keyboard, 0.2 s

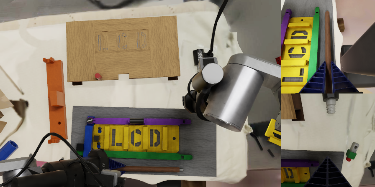R 191 698 34, 5 100 3, 100 -5 4, 0. L -31 730 -145, 74 68 -1, -2 0 -100, 14. Camera 749, 3 100 10, 100 -3 0

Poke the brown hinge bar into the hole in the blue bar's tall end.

R> a30 f1 s9 e1 L> x14
